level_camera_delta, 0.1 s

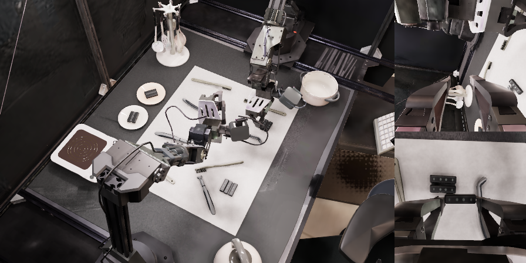R 197 935 676, 14 97 -19, -47 -10 -88, 40. L 67 821 671, 32 18 93, 17 95 -24, 28. Camera 989, 0 83 56, 100 0 0

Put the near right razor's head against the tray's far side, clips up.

R499510527504505498460 L500500500500500500499
